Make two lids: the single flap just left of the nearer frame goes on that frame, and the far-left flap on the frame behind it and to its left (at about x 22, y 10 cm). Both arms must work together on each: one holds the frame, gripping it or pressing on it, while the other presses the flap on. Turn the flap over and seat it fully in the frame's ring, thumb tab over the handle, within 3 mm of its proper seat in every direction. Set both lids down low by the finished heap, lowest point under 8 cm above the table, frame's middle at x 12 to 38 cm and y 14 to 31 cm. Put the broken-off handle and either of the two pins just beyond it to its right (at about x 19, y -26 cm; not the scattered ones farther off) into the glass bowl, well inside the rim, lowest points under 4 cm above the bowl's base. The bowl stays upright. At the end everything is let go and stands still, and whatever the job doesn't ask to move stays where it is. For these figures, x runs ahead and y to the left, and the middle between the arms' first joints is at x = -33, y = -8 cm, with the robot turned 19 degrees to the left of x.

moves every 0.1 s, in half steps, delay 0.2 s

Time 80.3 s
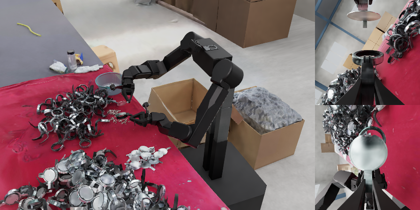C534 R459761638511547413477587544011e496754742 L461774618404481480474585545016e538759566

R506522479 L502498505
R500516489 L501496503
R500514494 L500498504
R500512494
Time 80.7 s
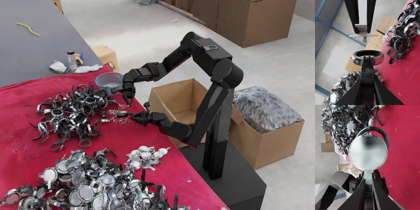C534 R460764634512547413477587544011e496756739 L462773619404479483474587542016e538758564

R500512494
R500512494
R500512494
R500512494
R501510496
R503506499
R501504498
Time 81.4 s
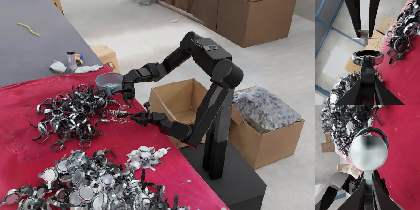C534 R460765633512547413477587544011e496756738 L462773619404480484474587542016e538758564

hold
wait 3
R498500495501498503490
R496500492
R497502486
